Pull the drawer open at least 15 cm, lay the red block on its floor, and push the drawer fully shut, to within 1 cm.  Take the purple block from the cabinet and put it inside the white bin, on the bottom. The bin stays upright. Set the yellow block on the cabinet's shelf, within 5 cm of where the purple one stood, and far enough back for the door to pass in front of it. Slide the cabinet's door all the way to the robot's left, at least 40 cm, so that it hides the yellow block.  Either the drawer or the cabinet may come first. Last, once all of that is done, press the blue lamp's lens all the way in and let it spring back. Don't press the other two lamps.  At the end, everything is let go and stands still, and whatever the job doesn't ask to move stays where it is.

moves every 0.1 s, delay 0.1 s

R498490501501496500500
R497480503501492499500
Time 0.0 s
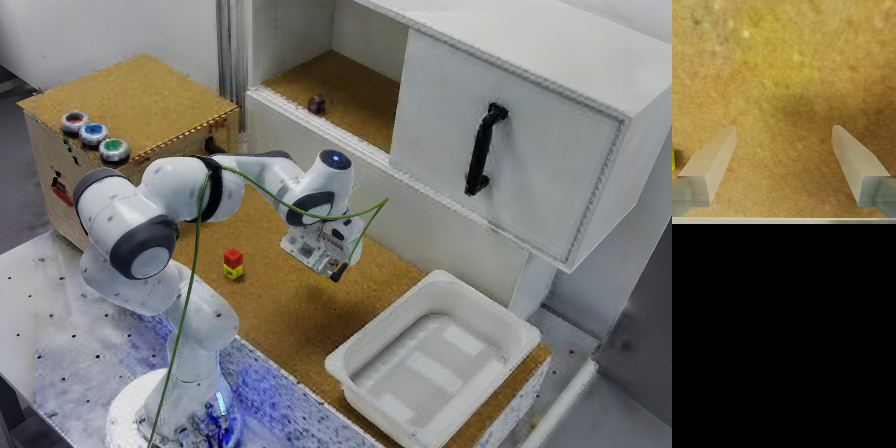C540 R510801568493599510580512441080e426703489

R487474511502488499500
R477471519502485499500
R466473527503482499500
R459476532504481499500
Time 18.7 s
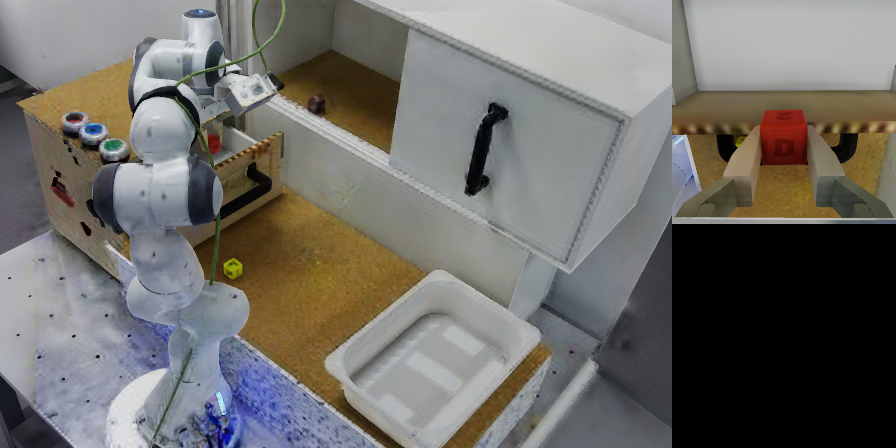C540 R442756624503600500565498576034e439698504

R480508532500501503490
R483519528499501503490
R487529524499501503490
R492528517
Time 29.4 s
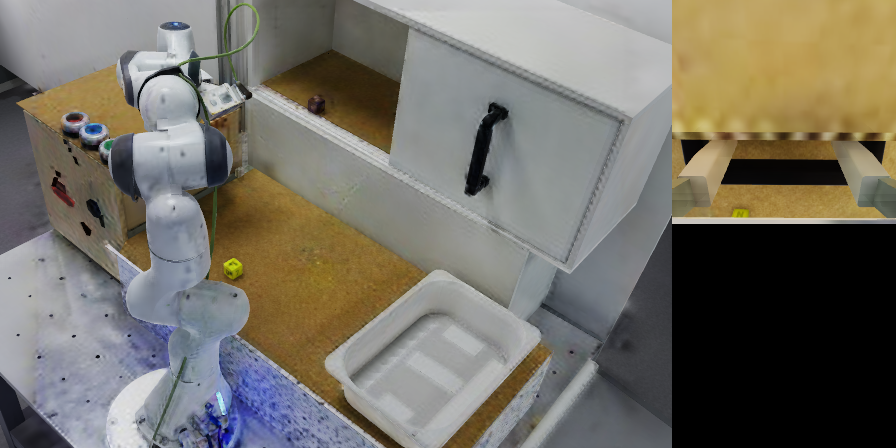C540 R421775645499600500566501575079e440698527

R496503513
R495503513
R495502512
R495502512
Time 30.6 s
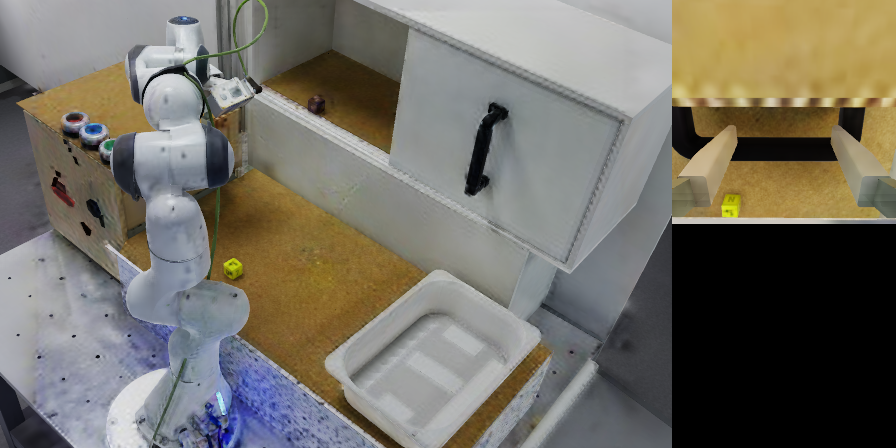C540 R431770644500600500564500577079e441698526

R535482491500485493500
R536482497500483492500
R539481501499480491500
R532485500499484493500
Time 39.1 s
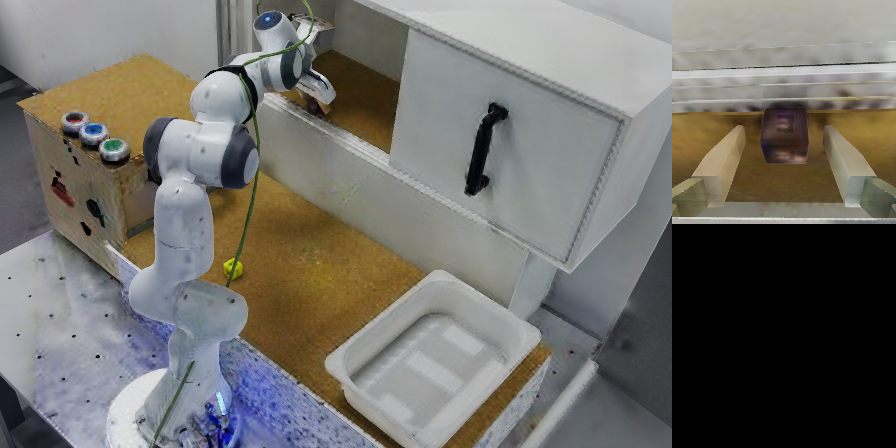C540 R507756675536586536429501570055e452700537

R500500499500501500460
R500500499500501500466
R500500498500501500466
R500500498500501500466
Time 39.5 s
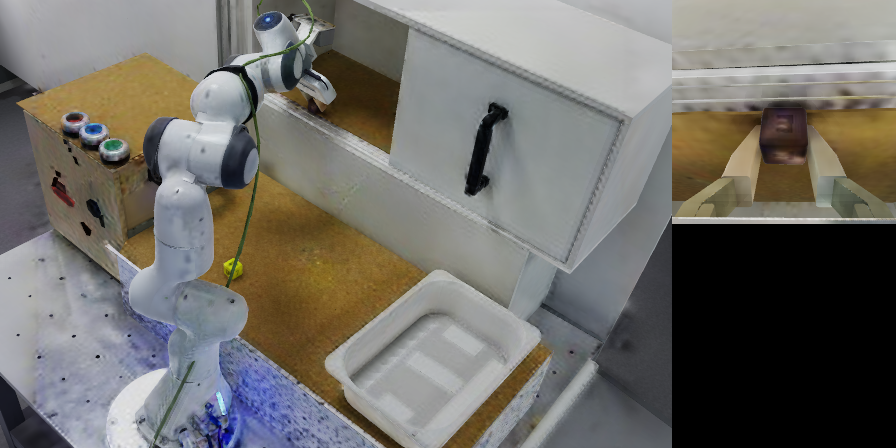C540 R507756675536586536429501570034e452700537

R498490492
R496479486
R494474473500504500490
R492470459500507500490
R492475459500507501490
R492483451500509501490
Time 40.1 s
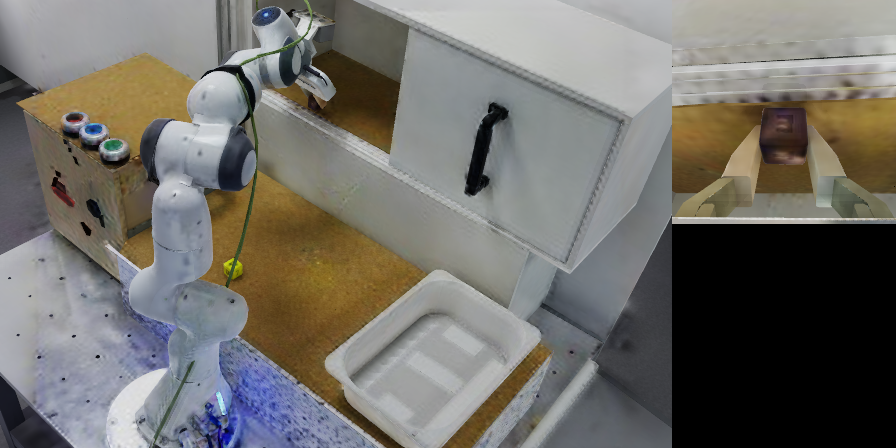C540 R507750670538585536431500573034e451699532

R492492446499511501490
R493498440499513500490
R494499450499510500490
R495500448500511500490
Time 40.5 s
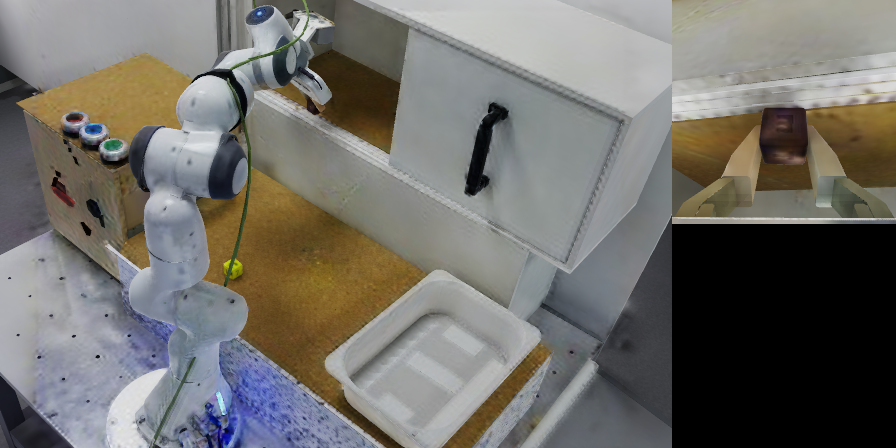C540 R506748658541585532439500579034e448698523

R497500446500511501490
R498500441500513501490
R498499450500511500490
R499499449500511500490
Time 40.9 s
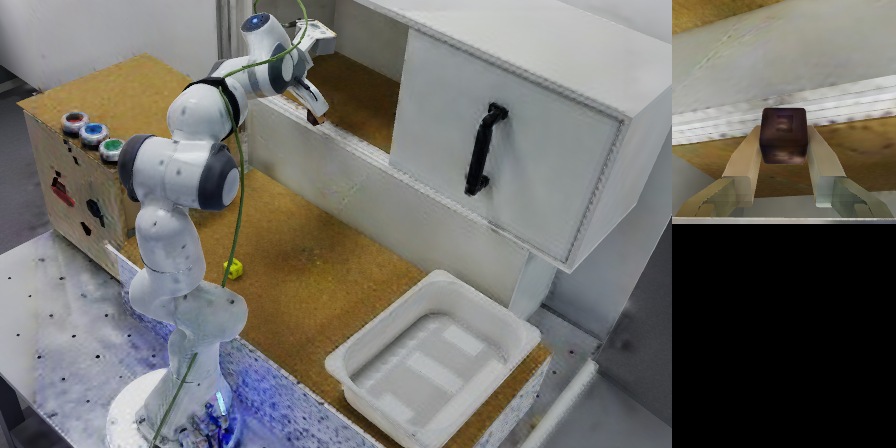C540 R508748646544586527447500585034e445697515

R501501447500511500490
R504503443500513500490
R503502452500511500490
R505502451500511500490
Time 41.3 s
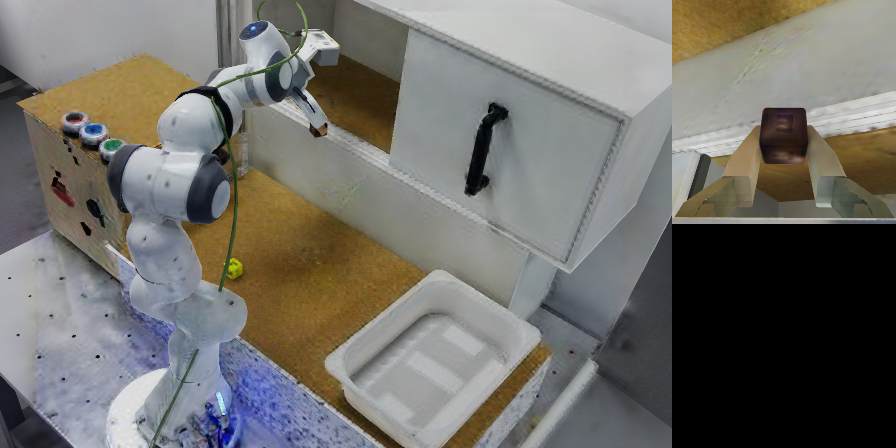C540 R510749634546586522456500590034e442697507

R507503450500511500490
R510504446500513500490
R507503454501511500490
R509503453501511499490
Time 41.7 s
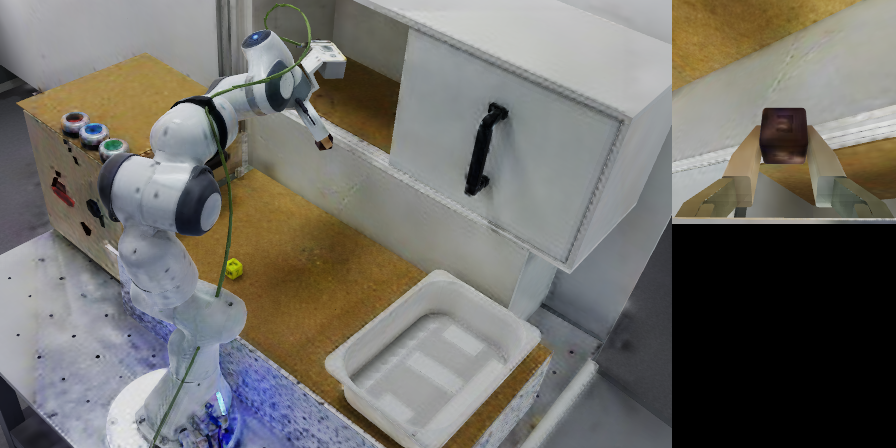C540 R514751623548586517465501594034e439698501

R511504452501511499490
R514506448500513500490
R510505456500511500490
R511505456501511500490
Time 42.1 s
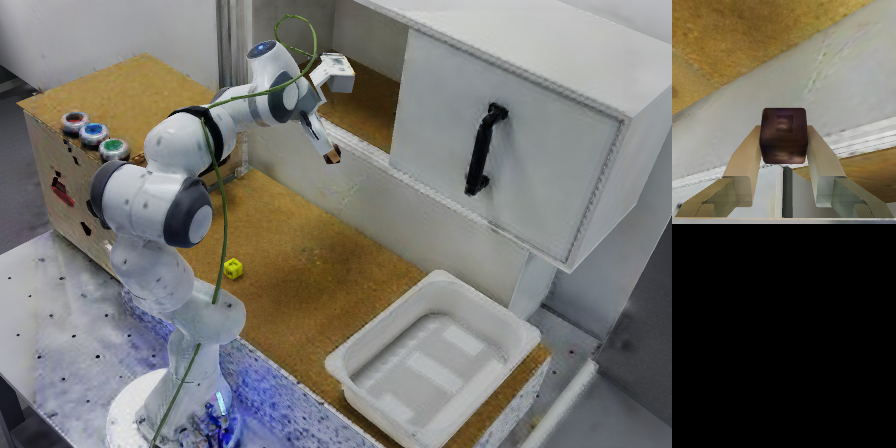C540 R520753612550586512475501597034e436700496

R512505455501511500490
R514506451501512500490
R510504458501510500490
R510504457501511499490
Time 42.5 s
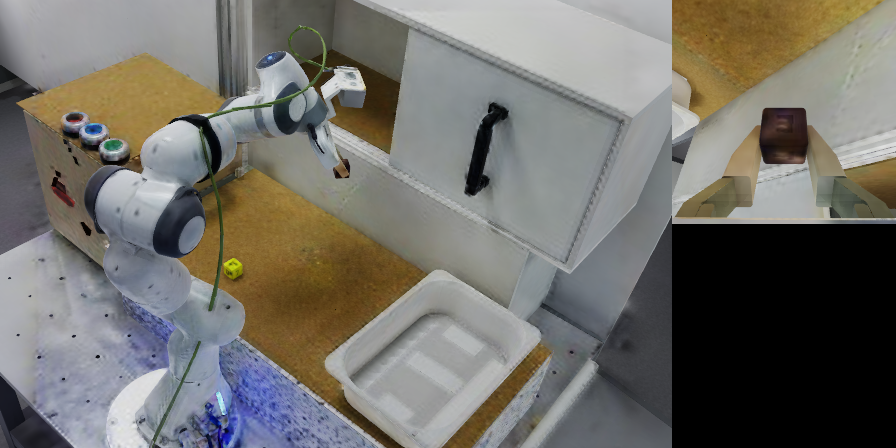C540 R526756601550586507485501599034e434701493

R511504456501512499490
R513506451500513499490
R509504459501510500490
R510504458501511500490
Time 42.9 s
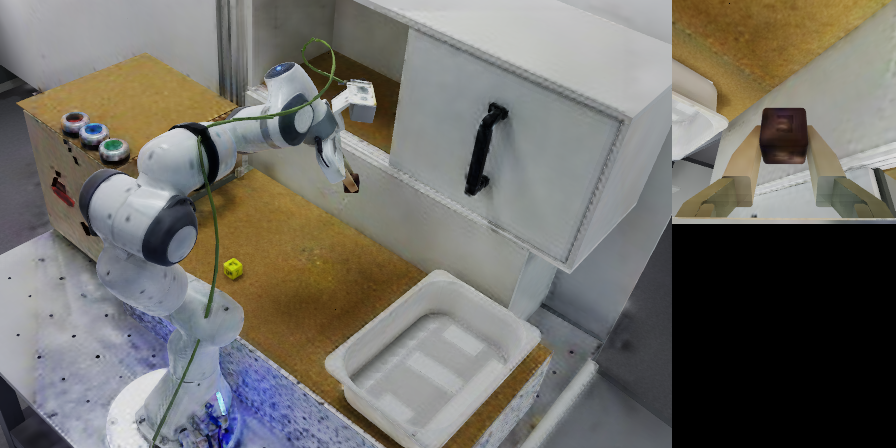C540 R531758591551586501495501600034e432702490

R511504457501511500490
R513505452501513499490
R509504460501510499490
R509505459501511499490
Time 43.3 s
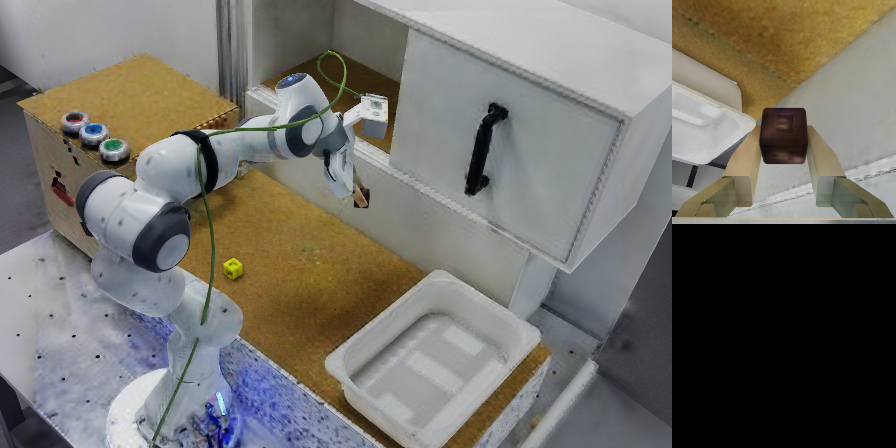C540 R537760580551586496506501600034e430702489

R510505458501511499490
R513505454501512499490
R509504462501510500490
R509504461501510500490
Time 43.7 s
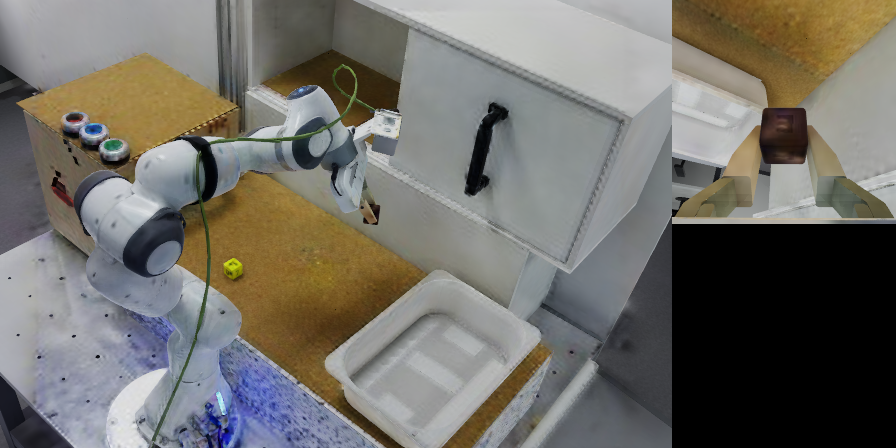C540 R542763571551586491515501599034e429703488

R510504461501511499490
R513505456501512499490
R509504464502510499490
R510504463502511499490
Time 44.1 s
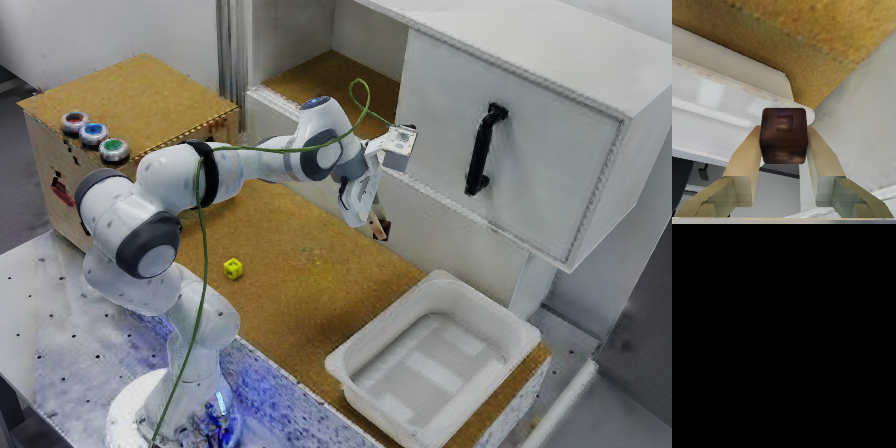C540 R548765558549586485526502597034e428703489

R512505463502511498490
R515506459502512498490
R512505467501510499490
R513506466501510499490
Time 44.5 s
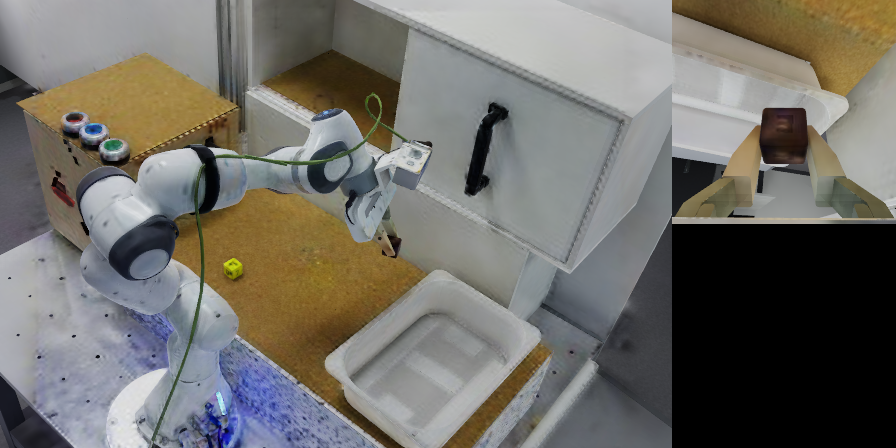C540 R553767547547586481536501593034e427703489

R515506466501511499490
R519508462501512499490
R517508469501510499490
R519510468500511500490
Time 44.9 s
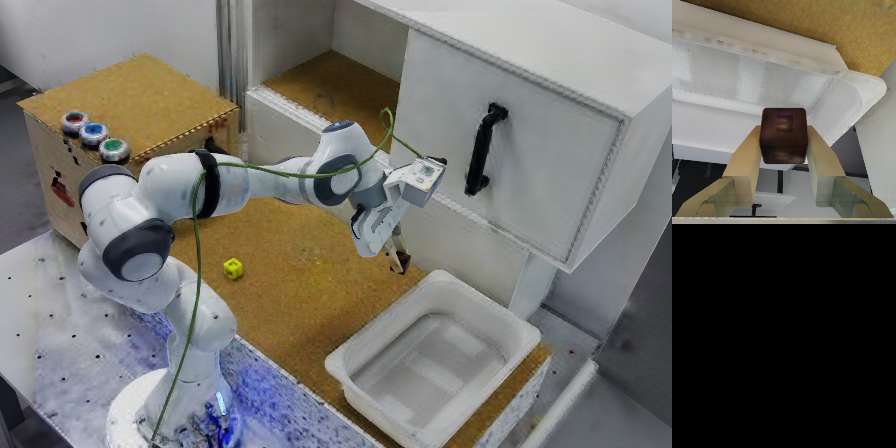C540 R557769536546586477545500589034e427703490

R520510467500512500490
R524511464500513500490
R521507471500511499490
R523509470500511499490
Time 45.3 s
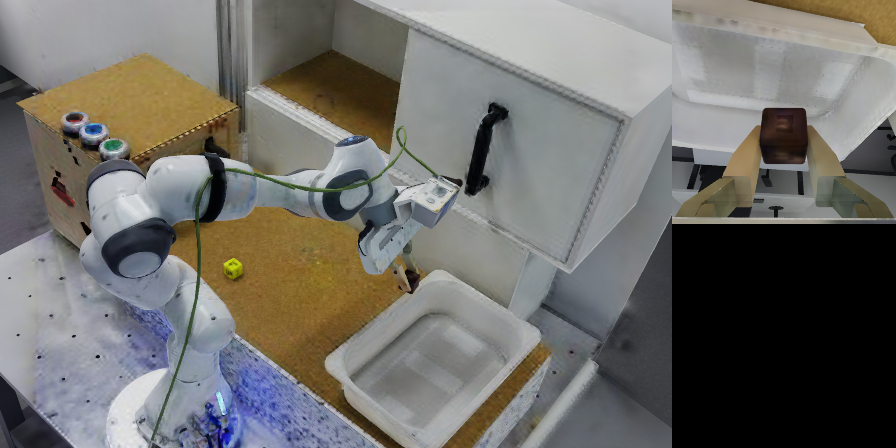C540 R562773526543586473554500584034e428702492

R524512470499512499490
R526516466499513500490
R523514472499511500490
R523519474499508500490
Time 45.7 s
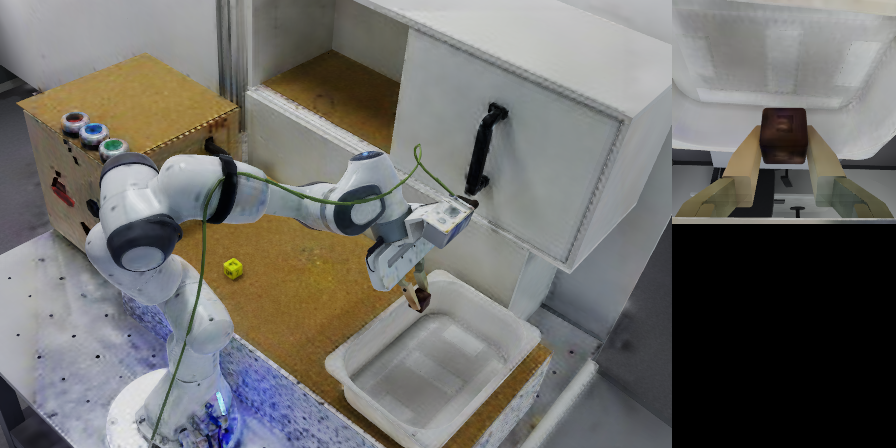C540 R567777517540586469562500578034e433700495

R524523475499507499490
R524527472499506499490
R520522477499505500490
R518527479499504500490
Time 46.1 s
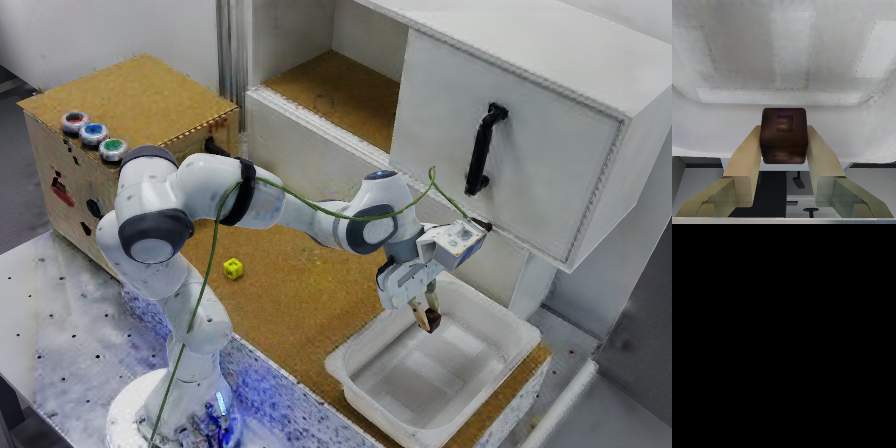C540 R572785510539586467565500576034e439699498

R518530482
R520535481
R516530485
R514534485
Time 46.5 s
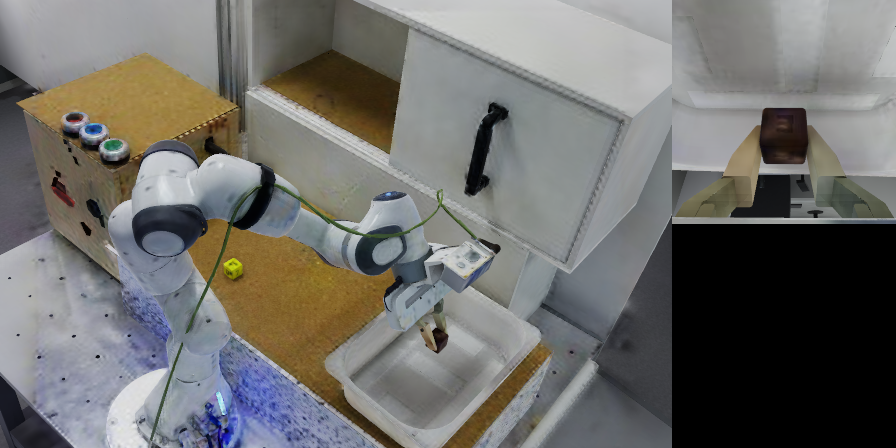C540 R577794505538586466566500575034e445698502

R513535487
R513535488
R511531489
R509528491
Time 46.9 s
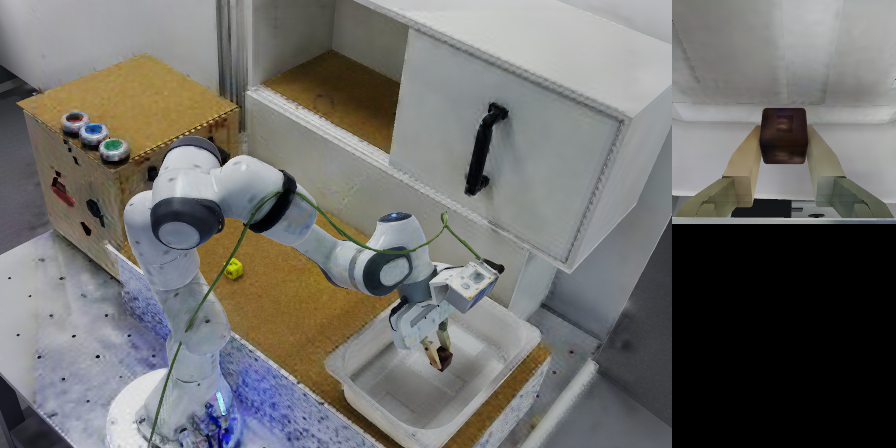C540 R580803502538586466566500575034e452698505

R508523493
R507518494
R506514494
R506509494
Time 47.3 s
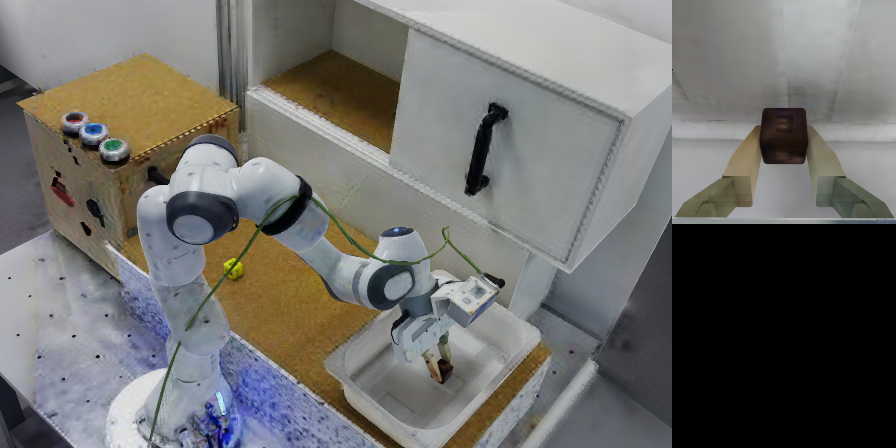C540 R581811501538586466566501575034e459698508

R505508495
R505507496
R505508497
R504509497
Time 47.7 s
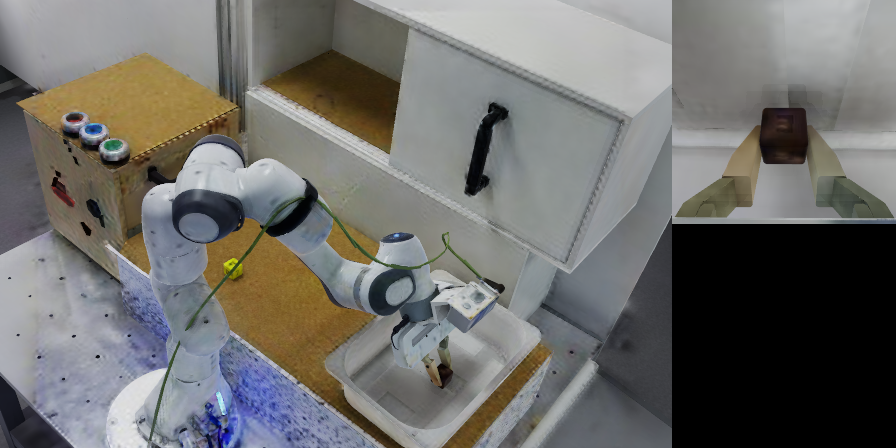C540 R581813500538586466566501575034e461699510

R504508497
R504506496
R503503496
R503501496
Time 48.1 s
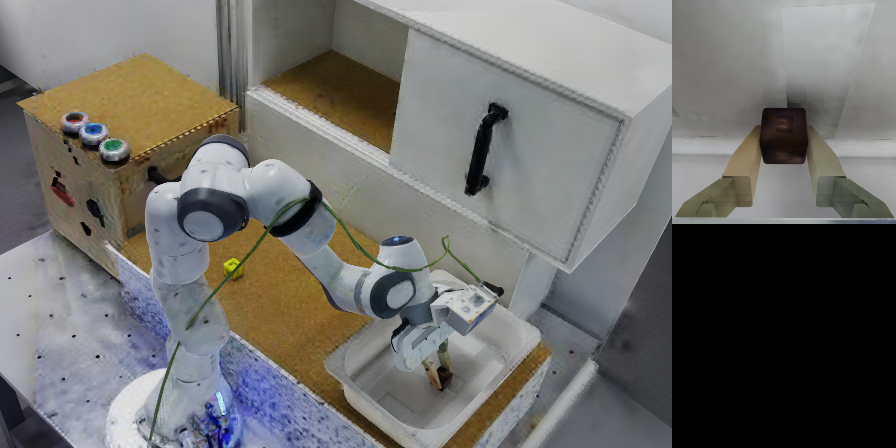C540 R581816500538586466566501575034e462699510

R503499497
R504499497
R504499497
R503499497
R503499497
R503499497
R503499497
R503499497
R503499497
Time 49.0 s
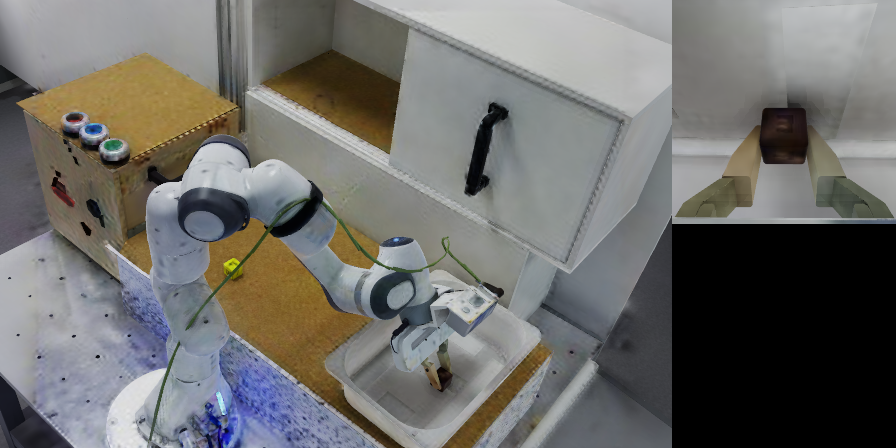C540 R581816500538586465567501575034e463699510

R503499497
R503499498
R503499499
R502500500
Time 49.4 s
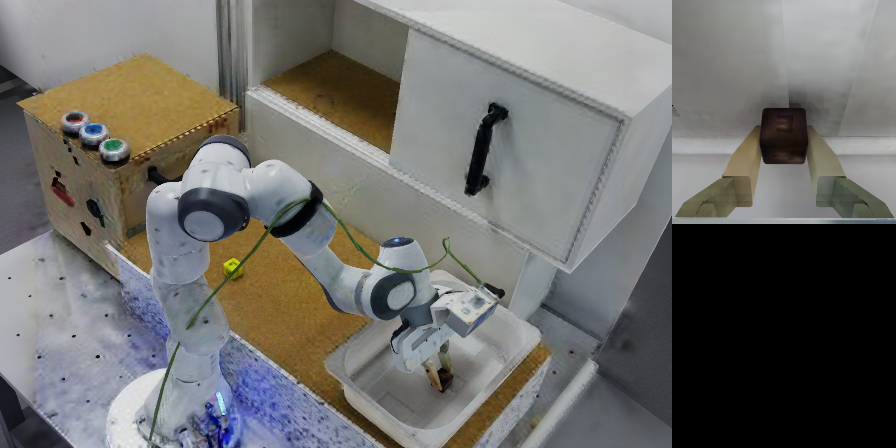C540 R582815499538586465567500574034e463699511

hold
hold
hold
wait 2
R500500501500500500540
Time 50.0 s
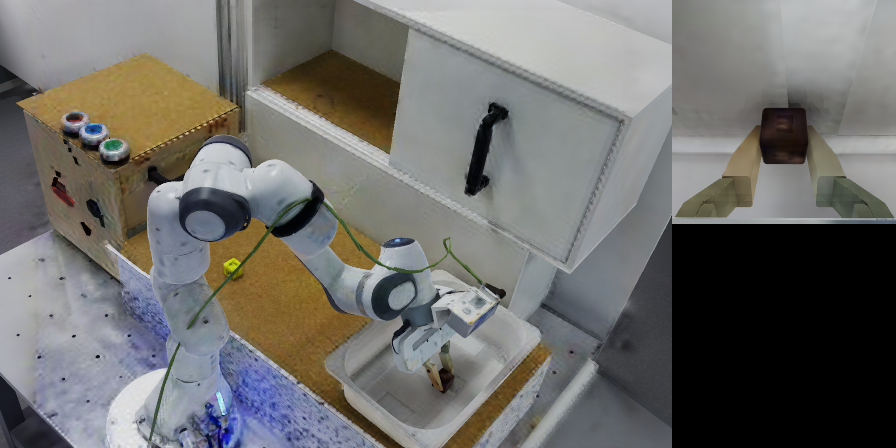C540 R582816499538586465567500574034e463699511

R500499501500500500540
R500499501500500500539
R500499501500500500520
R499499501500500500505
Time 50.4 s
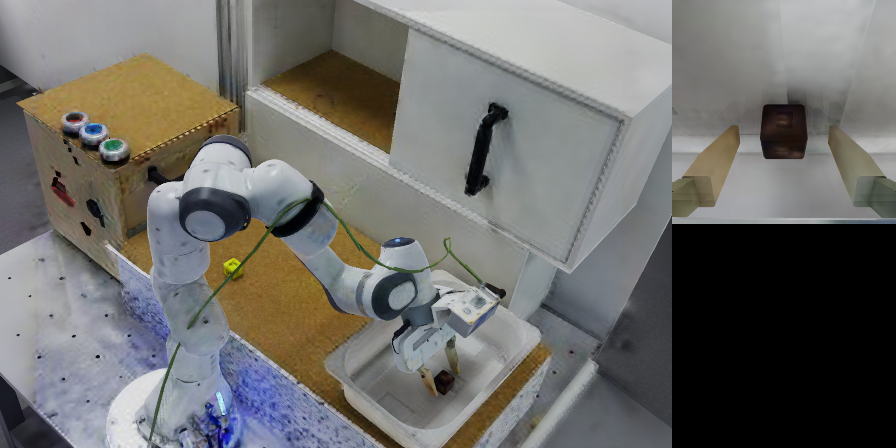C540 R582815499538586465567500574078e463699511

R499498501
R497486502
R496474504
R490452508
R483433513
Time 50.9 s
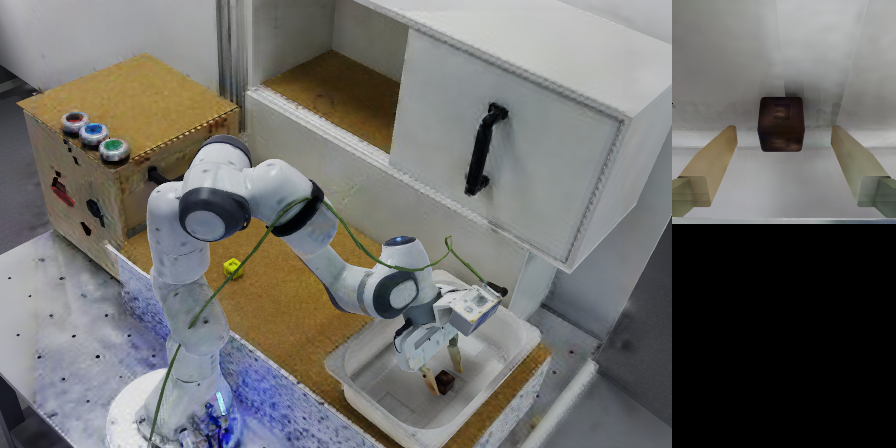C540 R584812499539585463568501573079e460699509

R473420520502499502500
R472437519504498502500
R467438521505498503500
R457451526505498504500
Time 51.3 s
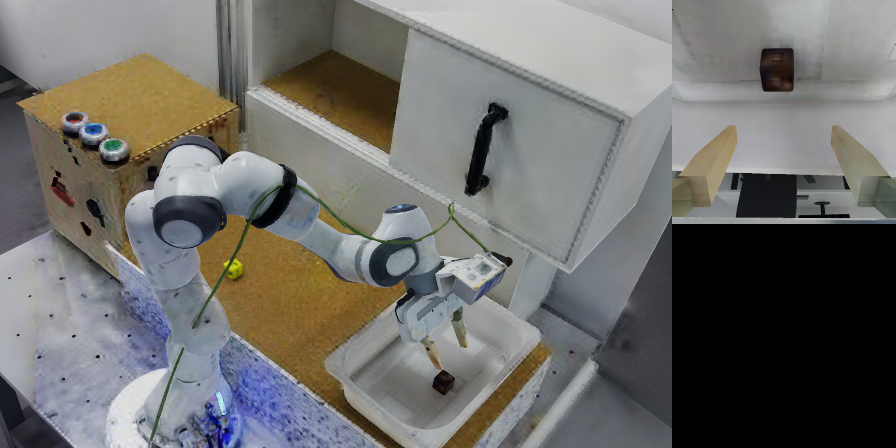C540 R582791502540584462568500573079e449698504

R449457533504498504500
R443472538504498504500
R439486539504497504500
R437498537505498504500
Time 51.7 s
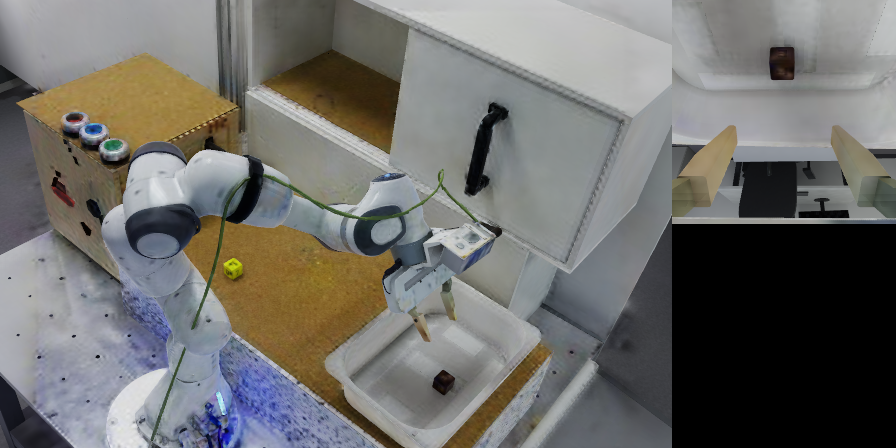C540 R572780510539584462568501573079e438699499

R448503528505499503500
R449507527505499503500
R448509527504500503500
R444511530504500503500
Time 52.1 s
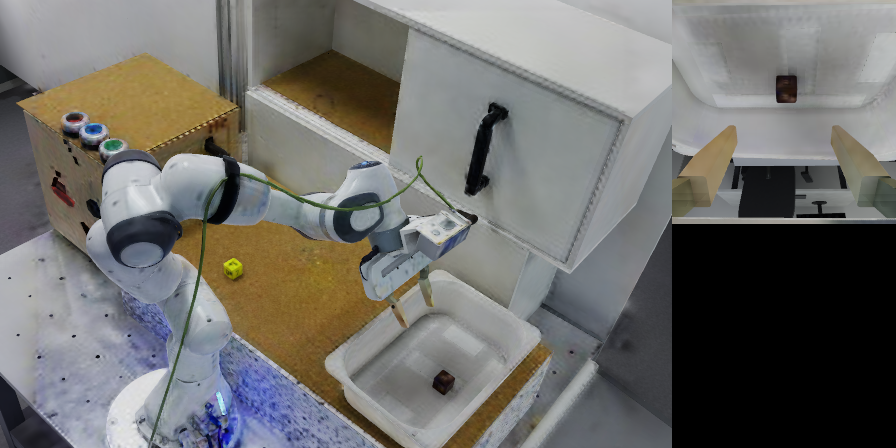C540 R562781516539585463568501573079e430701495

R450509527504500503500
R448508527504499503500
R446508527504499503500
R442509529504499503500
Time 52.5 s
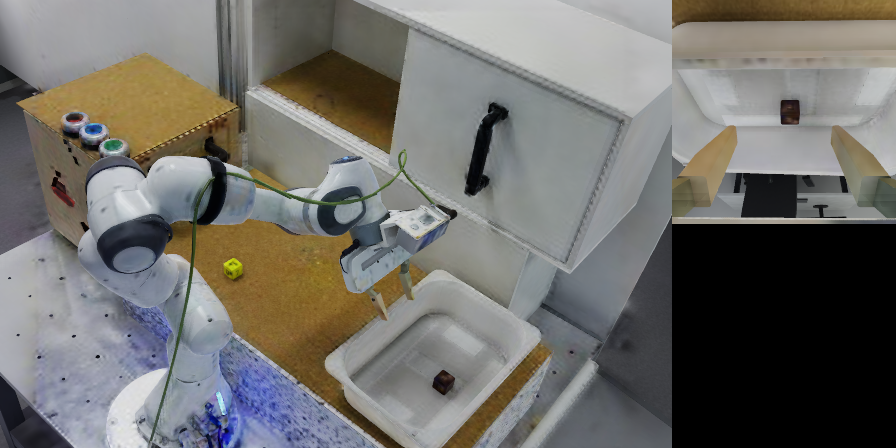C540 R552784523538585464568501573079e425703492

R449507524504499503500
R448508524504499502500
R447509524504500503500
R443510527503500503500
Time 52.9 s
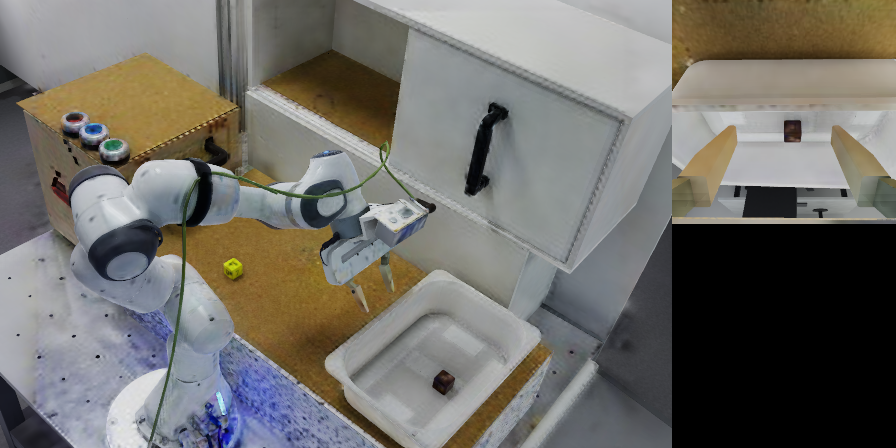C540 R543786530538586464568500573079e421705490

R450509522503499503500
R449509522503499502500
R448509522503499502500
R444510524503500502500
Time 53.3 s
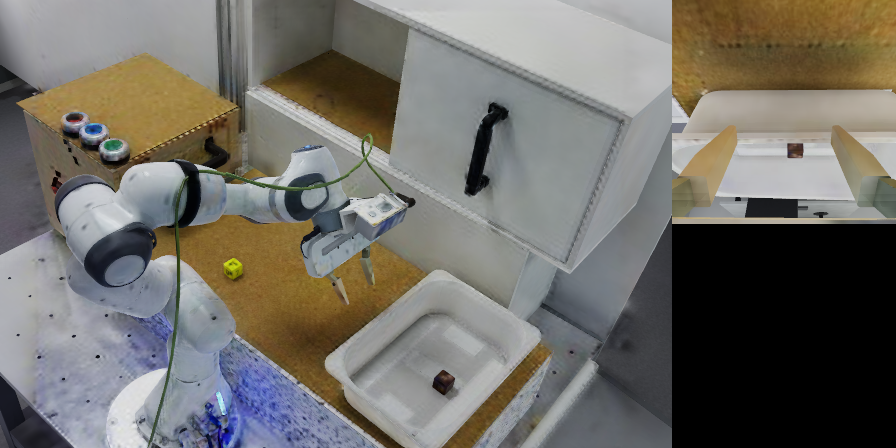C540 R532788537537586465568500573079e417707486

R451508520503499502500
R450509519503499502500
R449510519503499503500
R445511522502500503500
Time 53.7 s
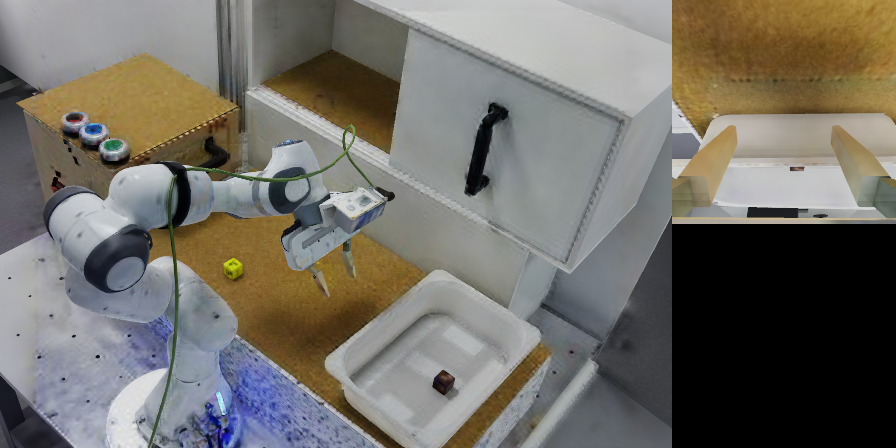C540 R521791545537586466568500573079e415709484

R452509517502500503500
R452509518502499502500e497514476
R451510518502499503500e499513476
R446511520503500503500
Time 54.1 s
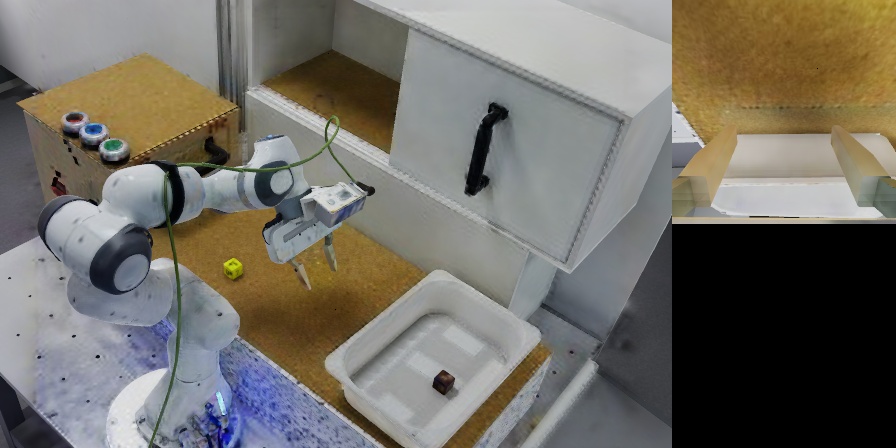C540 R511793552537586466568500573079e416710481

R453510515502500503500
R453510514
R452510515502500503500
R448512518502500503500
